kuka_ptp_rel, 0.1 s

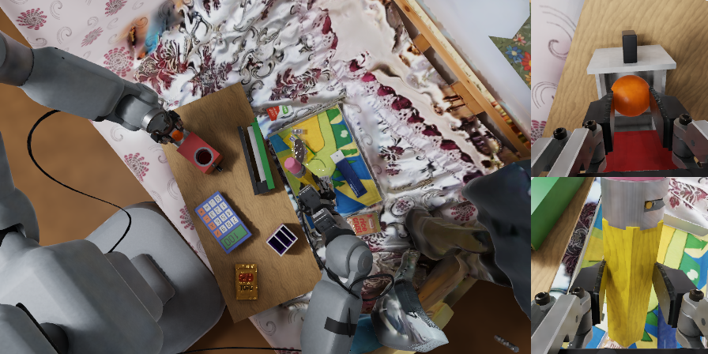R joints -11 45 -30 86 14 -18 -55, 547 -69 194, 23 60 -77, 97 -3 26, 36. L joints 115 47 -42 -116 112 -24 -16, 341 260 154, 3 -14 -99, 98 21 0, 27. Camera 438 -45 1390, 2 5 -100, 78 -63 -1

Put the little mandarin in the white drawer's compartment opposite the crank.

R: GRIP(0.0)
L: PTP_REL {A1 0.65, A2 0.06, A3 -0.13, A4 0.20, A5 0.01, A6 0.14, A7 0.41}
L: GRIP(20.2)
